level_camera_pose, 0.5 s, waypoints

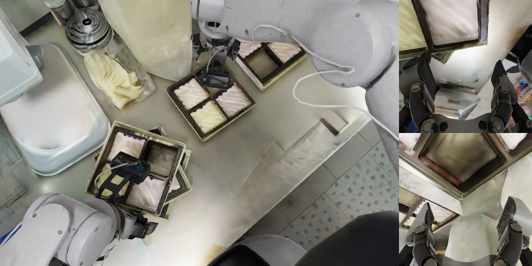R 42 814 461, 2 100 9, -99 1 17, 95. L -133 735 40, 19 97 12, 91 -13 -40, 79. Camera 881, 0 96 29, 100 0 0
R511703365502600509401501517095 L467684260519597512591487460079

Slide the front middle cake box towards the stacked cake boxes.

R510715363502600509401501517095 L475684262518597515595486473079
